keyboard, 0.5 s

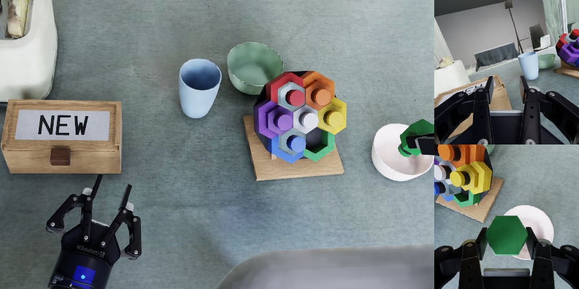R 444 709 506, -40 81 42, 83 12 54, 53. L -64 721 379, 21 -8 97, 95 27 -18, 42. Camera 845, 11 83 54, 99 -13 0

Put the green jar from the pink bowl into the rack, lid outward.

R> a39 r23 s41 k1 e1 j14 x41 L> d22 r19 w6 i4 e8 j10 x1
